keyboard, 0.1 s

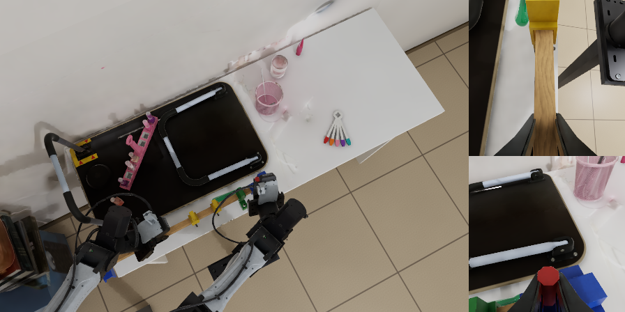R 70 1130 224, -24 47 85, 97 6 23, 14. L -203 1136 74, 63 75 20, 48 -17 -86, 16. Camera 1249, 0 97 26, 100 0 0

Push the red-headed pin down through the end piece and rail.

R> f1 s1 x6 L> x16
